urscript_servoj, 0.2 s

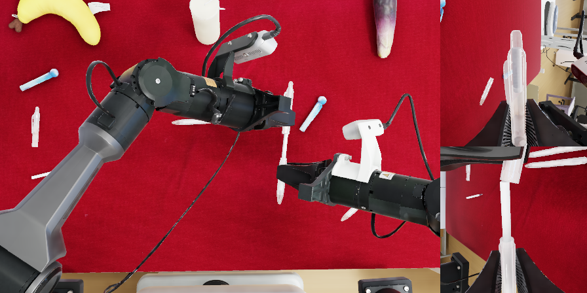R joints 6 81 -37 69 51 -40, 249 -108 211, 20 79 -58, 13 -61 -78, 10. L joints -32 123 -96 -62 58 4, 330 -104 217, -12 -83 -55, -4 -55 84, 10. Camera 257 -10 853, 5 0 -100, -2 -100 -1
servoj([0.1084, 1.4077, -0.6509, 1.2038, 0.8850, -0.7048]) # right
rq_move(230) # right
servoj([-0.5611, 2.1399, -1.6673, -1.0747, 1.0108, 0.0650]) # left
rq_move(230) # left

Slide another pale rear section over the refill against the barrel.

servoj([0.1075, 1.4104, -0.6525, 1.1999, 0.8885, -0.7013]) # right
rq_move(255) # right
servoj([-0.5657, 2.1137, -1.6369, -1.0799, 1.0049, 0.0780]) # left
rq_move(255) # left
